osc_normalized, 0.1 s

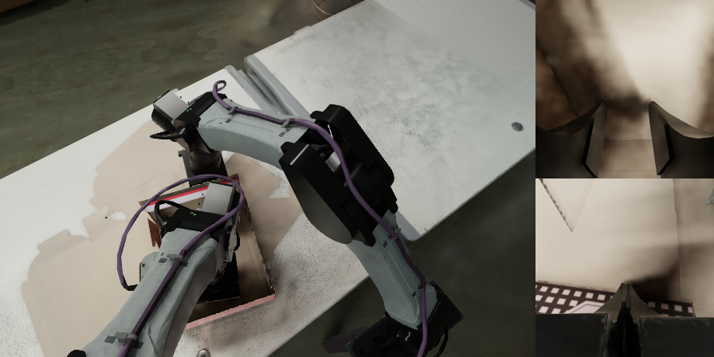R 415 -55 20, 12 13 -98, -25 -96 -16, 0. L 253 -3 20, 7 18 -98, 93 -37 -1, 43. Camera 99 -1 685, 39 -25 -89, -54 -84 0

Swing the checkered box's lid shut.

[-0.003, 0.000, -0.003, -0.002, 0.002, -0.007, 1.00, 0.000, 0.000, 0.000, 0.000, 0.000, 0.000, 0.01]
